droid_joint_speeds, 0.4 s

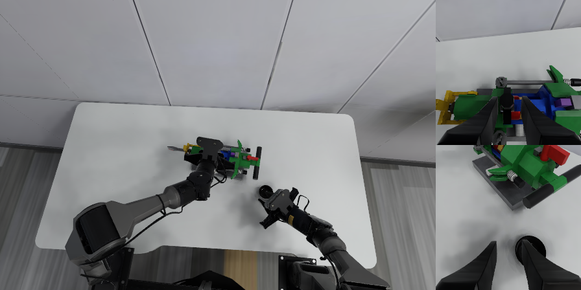R joints -3 76 -10 -78 -35 36, 226 -193 88, 51 54 -67, 73 -69 0, 29. L joints -54 110 -72 59 37 -89, 366 -8 141, 70 -10 -71, -15 -99 -1, 29. Camera 58 -45 958, 38 3 -92, 5 -100 -1

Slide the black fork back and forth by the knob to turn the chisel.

[0.00, 0.00, 0.00, 0.00, 0.00, 0.00, 0.70, 0.00, 0.00, 0.01, 0.00, 0.00, -0.01, 0.71]
